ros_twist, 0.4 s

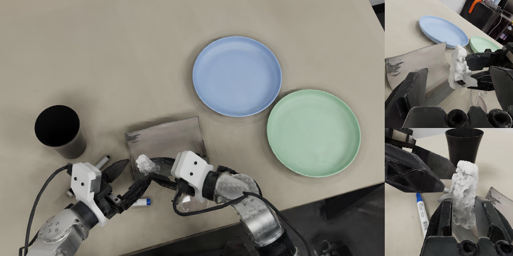R 309 42 98, 48 85 -23, 87 -49 1, 19. L 306 71 117, 59 -78 -22, -66 -62 43, 61. Camera 68 7 942, 34 -6 -94, -16 -99 0

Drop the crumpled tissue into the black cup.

right_twist: {linear: {x: 0.000, y: -0.001, z: 0.001}, angular: {x: 0.00, y: 0.00, z: 0.00}}
right_gripper: {position: 0.000}
left_twist: {linear: {x: 0.009, y: -0.011, z: -0.005}, angular: {x: 0.00, y: 0.00, z: 0.00}}
left_gripper: {position: 0.060}
